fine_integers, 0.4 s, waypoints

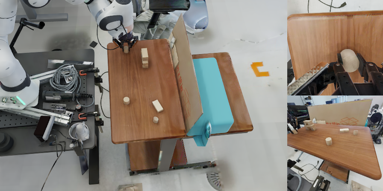R 507 253 23, -1 2 -100, 100 -1 -1, 29. Camera 550 -757 1226, 3 51 -86, 100 -5 0
50745,25290,2260,-22177,-21990,-68,2900

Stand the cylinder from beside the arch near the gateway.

50806,24645,3934,-22303,-22111,92,7830
